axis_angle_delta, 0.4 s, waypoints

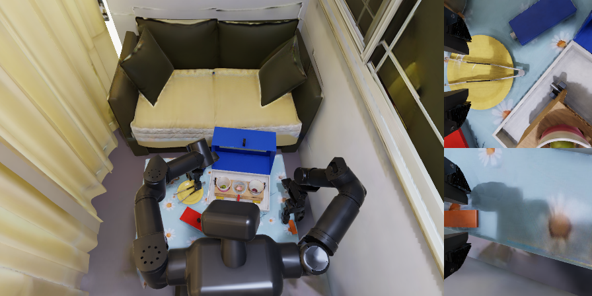R 280 -344 22, -27 -5 -96, 17 -98 0, 39. L 483 164 91, -8 14 -99, -87 -50 0, 48. Camera -143 45 1392, 54 -3 -84, -5 -100 1

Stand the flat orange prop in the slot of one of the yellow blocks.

right position: -0.2 -0.1 -0.8; rotation: -0.84 0.31 0.44 0.1; gripper: 1.0
left position: 0.0 0.0 0.0; gripper: 4.9
